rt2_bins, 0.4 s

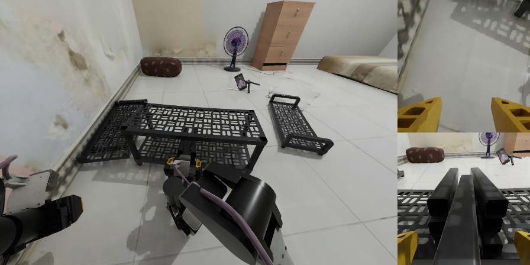R 400 31 92, 99 -13 -3, -13 -99 -1, 93. L 189 330 177, 53 21 -82, 36 -93 0, 47. Camera 59 -2 547, 76 -5 -65, -4 -100 3

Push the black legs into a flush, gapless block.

0 139 127 122 128 128 128 1 128 128 128 128 128 128 129
